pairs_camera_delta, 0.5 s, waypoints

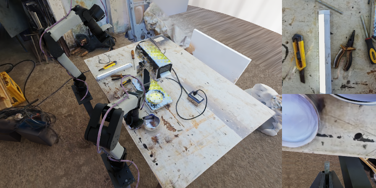R -44 194 839, -3 72 70, 66 54 -52, 3. L -235 -362 1005, 38 37 85, 55 65 -53, 90. Camera 841, 0 -65 -76

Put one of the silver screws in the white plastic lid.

R: position x=+0 y=-25 z=+54 rotation rx=+5.3 ry=-5.9 rz=-8.8 grip=-3
